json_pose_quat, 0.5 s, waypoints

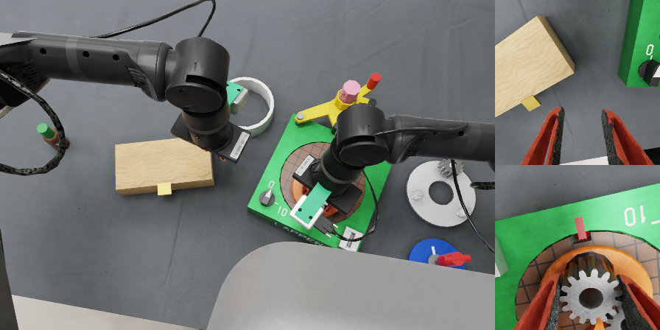R 345 -32 87, -15 9 -99, 50 87 0, 42. L 373 159 178, -1 -1 -100, -31 -95 1, 27. Camera 160 73 787, 31 4 -95, 13 -99 0
{"right": {"position": [0.345, -0.032, 0.087], "rotation": [0.083, -0.257, -0.962, -0.025], "gripper": 0.042}, "left": {"position": [0.373, 0.159, 0.178], "rotation": [0.004, 0.988, -0.157, -0.003], "gripper": 0.027}}

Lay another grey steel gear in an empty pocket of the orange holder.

{"right": {"position": [0.345, -0.030, 0.084], "rotation": [0.081, -0.253, -0.964, -0.027], "gripper": 0.027}}
